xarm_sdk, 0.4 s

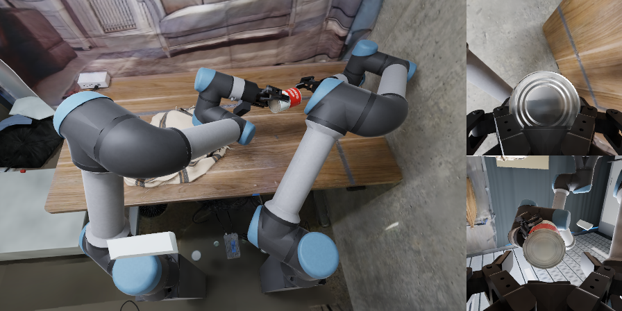R 545 -320 270, -41 89 18, -91 -42 1, 85. L 502 -221 291, -5 -92 -39, 39 35 -85, 63. Camera -86 -14 967, 49 -3 -87, -8 -100 -1
right.set_servo_cartesian([545.1, -319.9, 270.3, 2.3, 79.4, 117.3])
right.set_gripper_position(850)
left.set_servo_cartesian([501.7, -220.7, 290.9, -114.8, 19.7, 167.9])
left.set_gripper_position(633)

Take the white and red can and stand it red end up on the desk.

right.set_servo_cartesian([539.5, -299.5, 275.8, 2.5, 79.9, 117.7])
left.set_servo_cartesian([501.9, -220.2, 291.4, -114.8, 19.8, 168.0])
left.set_gripper_position(233)
